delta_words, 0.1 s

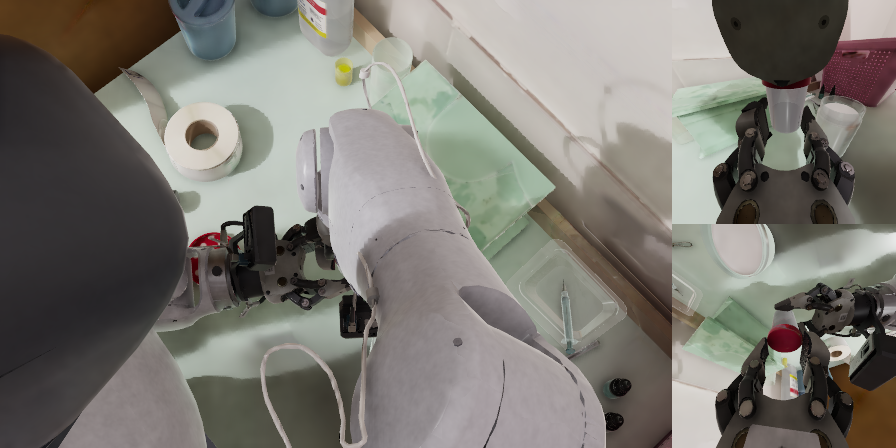R 19 920 266, 0 100 0, -100 0 -5, 46. L 23 979 266, 98 -18 10, 10 0 -99, 42. Camera 1105, 0 95 30, 100 0 0

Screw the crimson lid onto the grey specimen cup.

R left 1 down 7 cw 1 close 45 L right 0 tipaway 0 close 42
